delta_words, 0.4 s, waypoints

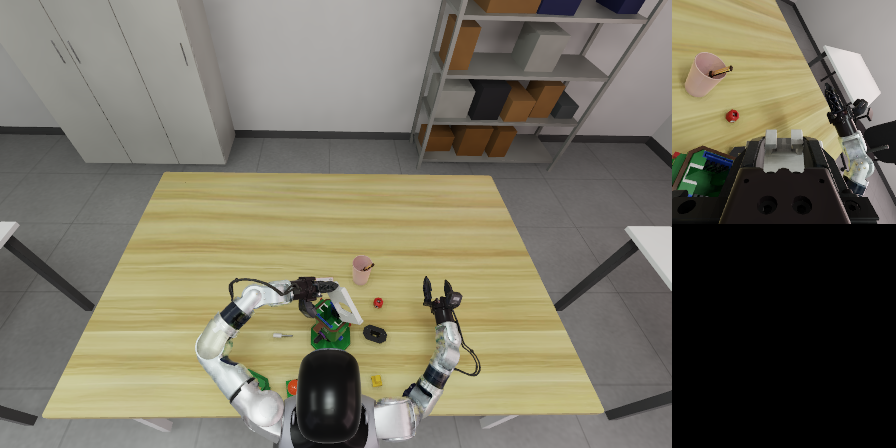R 327 855 505, -2 -8 100, -94 -34 -4, 66. L 6 784 447, 80 46 40, 60 -68 -43, 32. Camera 1116, 2 76 65, 100 -3 0

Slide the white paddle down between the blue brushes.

R right 0 open 1 L left 4 down 15 near 14 tipaway 25 cw 3 tipleft 23 close 32
